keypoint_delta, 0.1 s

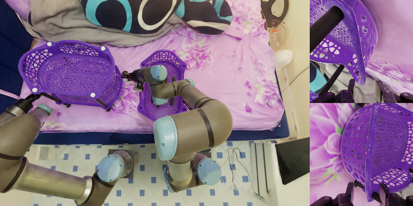R -194 907 415, -68 69 24, -71 -71 1, 44. L -712 910 339, 22 47 86, -87 49 -5, 35. Camera 1056, -1 96 27, 100 2 0

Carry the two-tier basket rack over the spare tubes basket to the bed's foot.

R479522506500500501500500502 L515512528495501497491512497
